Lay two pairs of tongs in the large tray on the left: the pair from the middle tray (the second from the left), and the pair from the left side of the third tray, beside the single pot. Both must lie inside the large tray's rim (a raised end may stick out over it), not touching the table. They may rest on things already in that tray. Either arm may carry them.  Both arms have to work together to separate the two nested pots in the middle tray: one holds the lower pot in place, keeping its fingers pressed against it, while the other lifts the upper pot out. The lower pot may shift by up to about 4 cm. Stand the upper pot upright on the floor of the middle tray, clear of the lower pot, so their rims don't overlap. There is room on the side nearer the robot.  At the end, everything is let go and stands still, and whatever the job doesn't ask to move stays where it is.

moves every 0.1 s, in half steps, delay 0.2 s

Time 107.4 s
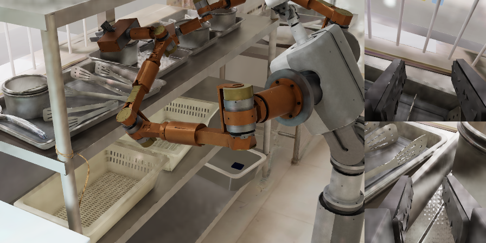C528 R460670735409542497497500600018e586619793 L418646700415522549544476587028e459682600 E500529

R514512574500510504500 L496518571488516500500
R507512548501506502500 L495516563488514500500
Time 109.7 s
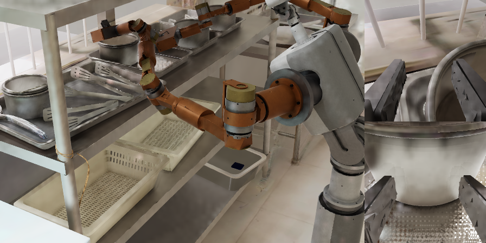C528 R458678761408537509510500600040e593628801 L414663753437537568574501567028e476664624 E500529

R481504500 L500516500
R491504501 L500508500
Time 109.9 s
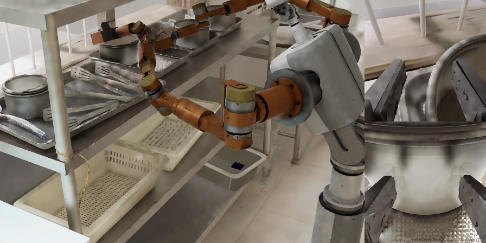C528 R455678761408537509510500600040e591628800 L414666753437537568574501568028e476665624 E500529

hold
hold
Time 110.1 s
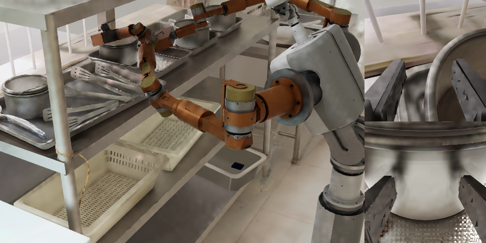C528 R453678761408537509510500600040e590628799 L414667753437537568574501568028e476666624 E500529

hold
hold
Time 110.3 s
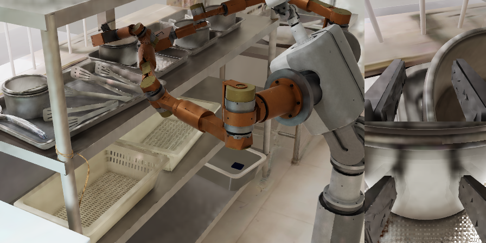C528 R453679761408537509510500600040e590628799 L414667753437537568574501568028e477666624 E500529

L500502500500500500472
L499502498500500500472
L499502498500500500491
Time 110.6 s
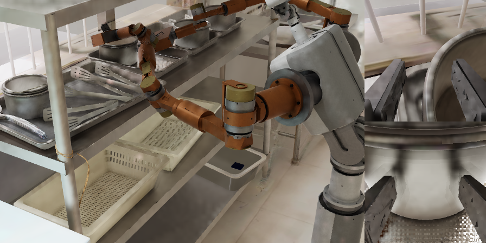C528 R453679761408537509510500600040e590628799 L414667753437537568574501568019e477666624 E500529

hold
hold
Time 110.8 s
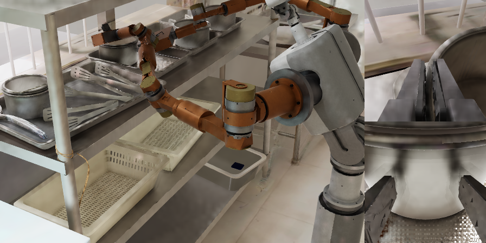C528 R453679761408537509510500600040e590628799 L414667753437537568574501567003e477666624 E500529

hold
R498502501 L500492500
L500482500
R498502501 L501470502
R497502499 L501464502
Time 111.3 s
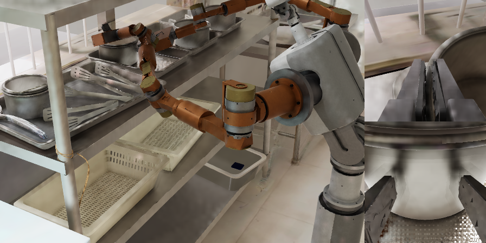C528 R453679762408537509510500600040e590628799 L414667753437538568574501567003e477666624 E500529

L501458502
R497502499 L501456502
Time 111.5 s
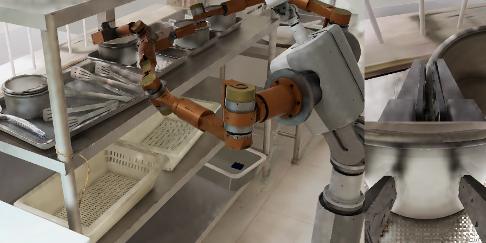C528 R453679762408537509510500600040e590628799 L414664753437538568574501567003e477664624 E500529

R497502502 L501448502
R497502499 L501440502
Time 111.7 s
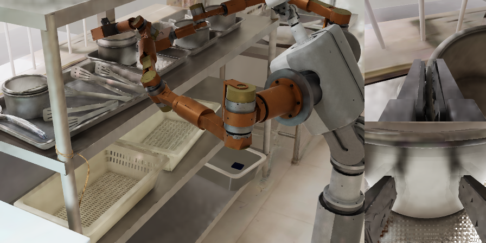C528 R453679762408537509510500600040e590628799 L414660753437538568574501567003e477661625 E500529

R497502499 L504436502
L504436502
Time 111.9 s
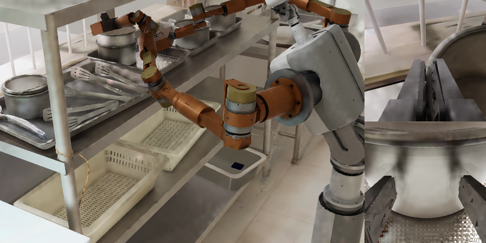C528 R453679762408537509510500600040e590629798 L414655753437538568574501568003e478658626 E500529

R498502501 L502450503
L501464502
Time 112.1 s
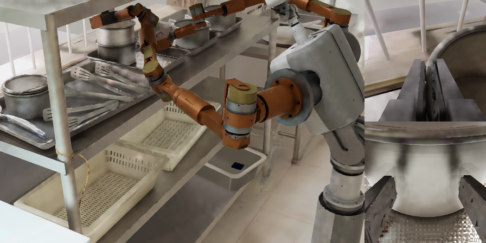C528 R453679762408537509510500600040e589629798 L414648753437538568574501568003e479653627 E500529

L503482501
L501494502
